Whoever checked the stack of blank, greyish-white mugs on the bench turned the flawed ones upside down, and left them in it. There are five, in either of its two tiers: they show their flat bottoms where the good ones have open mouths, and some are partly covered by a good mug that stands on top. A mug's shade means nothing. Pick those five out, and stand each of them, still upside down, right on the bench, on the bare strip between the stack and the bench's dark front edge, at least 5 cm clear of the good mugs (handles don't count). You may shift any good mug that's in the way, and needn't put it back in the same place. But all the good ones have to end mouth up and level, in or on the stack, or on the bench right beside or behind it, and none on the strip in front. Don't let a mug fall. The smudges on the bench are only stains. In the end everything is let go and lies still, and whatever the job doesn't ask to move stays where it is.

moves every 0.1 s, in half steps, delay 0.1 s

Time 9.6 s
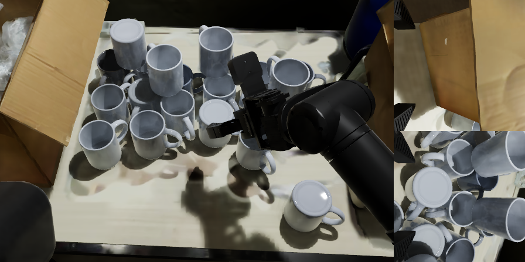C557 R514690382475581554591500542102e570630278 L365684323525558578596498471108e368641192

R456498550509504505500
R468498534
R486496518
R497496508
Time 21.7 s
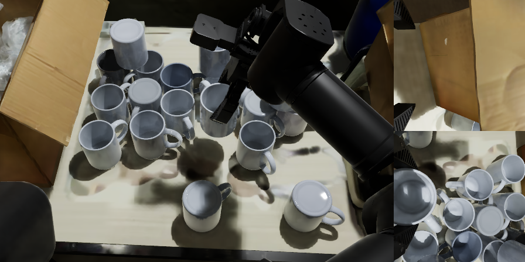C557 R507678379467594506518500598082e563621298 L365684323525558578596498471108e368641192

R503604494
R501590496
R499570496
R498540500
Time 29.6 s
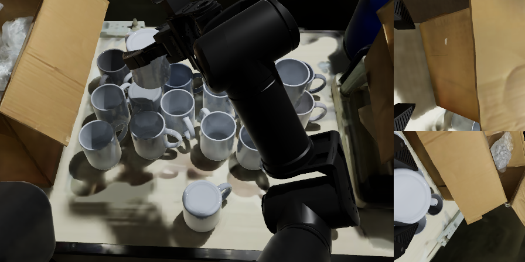C557 R466650396442565550565500576082e536644308 L365684323525558578596498471108e368641192

R463546402
R464546410
R463546412
R453550401
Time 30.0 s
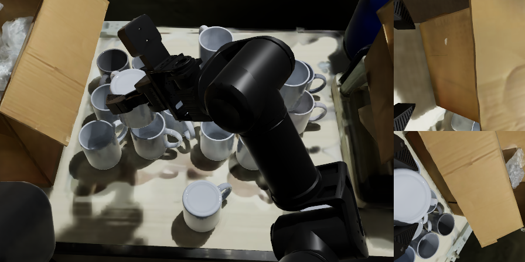C557 R459659377443565551566499575082e539652298 L365684323525558578596498471108e368641192

R448554394
R450554393e491548431
R448556392e505538427
R450560392
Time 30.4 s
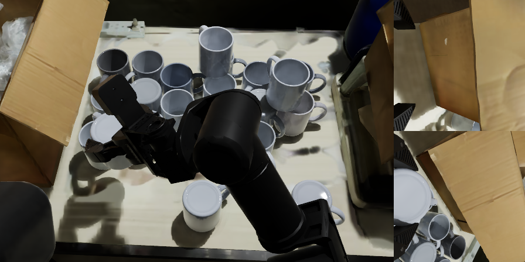C557 R450669358443564552566499575082e536662286 L365684323525558578596498471108e368641192

R455570401
R461574412
R474582439e551490441
R483586462e553480457
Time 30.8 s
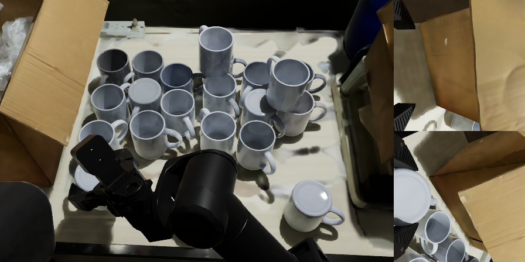C557 R442683341443564552566499575082e540666271 L365684323525558578596498471108e368641192

R500580486
R498568486
R499544492
R499528496
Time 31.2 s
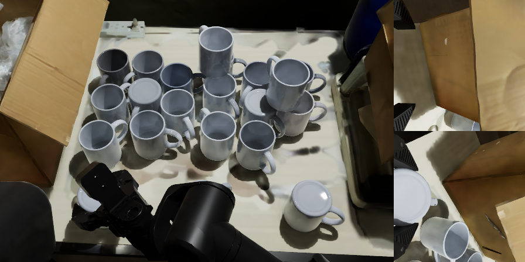C557 R441697338443564551566499575082e547663265 L365684323525558578596498471108e368641192

R498510498
hold
hold
hold
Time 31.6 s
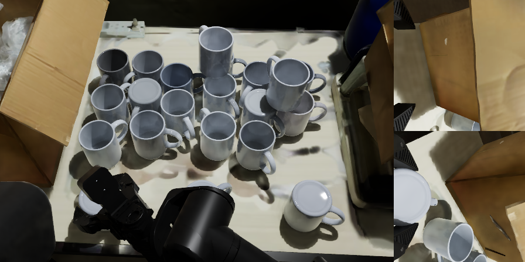C557 R440699338442564551566500575082e548663264 L365684323525558578596498471108e368641192

R500500500500500500520
R500500500498500500520
R500486500498500500517
R500470500500500500508
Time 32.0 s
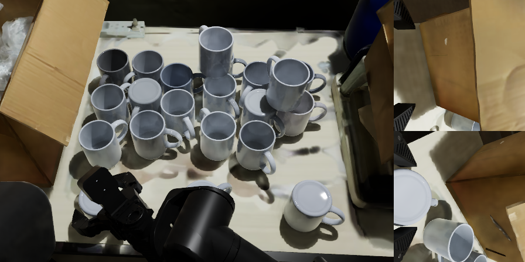C557 R440699338442565550566500576096e547663265 L365684323525558578596498471108e368641192

R501440504
R501420506
R503422524502498500500
R507434537502496500500
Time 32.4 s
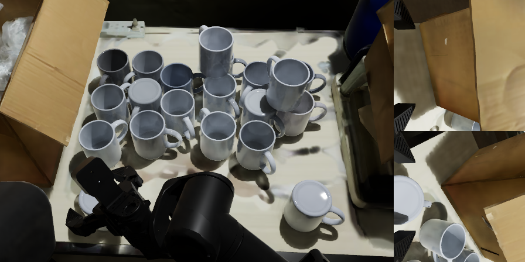C557 R441689337442566548565501576102e544664269 L365684323525558578596498471108e368641192

R519456570499492496500
R526472593497490492500
R535488618495486489500e533420615
R536500620494480487500e545398615
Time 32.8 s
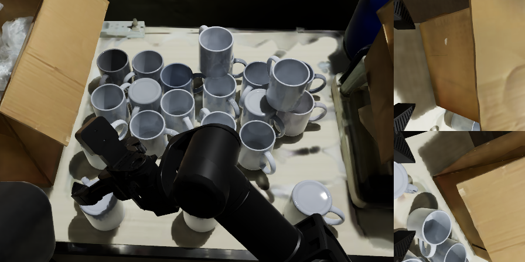C557 R443683349440569541558502581102e541660283 L365684323525558578596498471108e368641192

R547508629495480480500
R540510622493478481500
R538508624493478481500
R540510622495478480500
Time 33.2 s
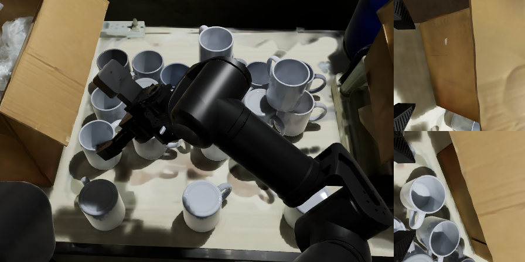C557 R450685372442577527544502590102e545641303 L365684323525558578596498471108e368641192

R540510620497480480500
R537512616498482482500
R531508599498488486500
R527506585499492490500
